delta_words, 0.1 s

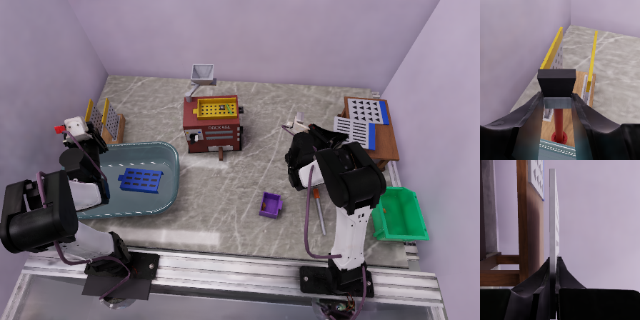R 330 714 496, 78 0 63, 0 -100 0, 4. L -462 699 501, -32 -4 95, 95 0 32, 25. Camera 849, 1 87 50, 100 -1 0

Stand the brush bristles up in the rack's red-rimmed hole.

R left 11 up 9 near 5 ccw 3 tipleft 1 close 4 L up 2 tipaway 1 open 19
